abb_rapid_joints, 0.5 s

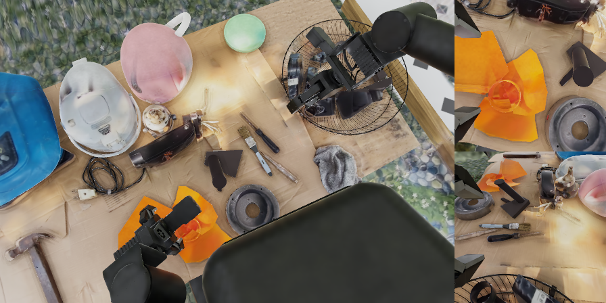R joints -48 -59 68 -78 -97 64 17, 375 -256 161, -5 64 -77, 14 -76 -64, 79. L joints 10 46 -49 -137 -43 77 -52, 225 186 121, 19 -12 -98, -94 -30 -15, 93. Camera 162 41 965, 21 -9 -97, -39 -92 0
T_ROB_R: MoveAbsJ [-47.9,-58.6,68.4,-77.5,-96.7,64.3,16.9], vmax, fine, tool0;
T_ROB_R: g_MoveTo 78.9;
T_ROB_L: MoveAbsJ [9.9,46.0,-49.4,-137.3,-42.6,76.8,-52.4], vmax, fine, tool0;
T_ROB_L: g_MoveTo 93.3;

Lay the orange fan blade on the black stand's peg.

T_ROB_R: MoveAbsJ [-48.4,-58.5,68.7,-76.9,-96.2,64.5,17.8], vmax, fine, tool0;
T_ROB_R: g_MoveTo 80.1;
T_ROB_L: MoveAbsJ [3.7,41.9,-62.9,-132.9,-58.6,80.7,-63.9], vmax, fine, tool0;
T_ROB_L: g_MoveTo 92.7;
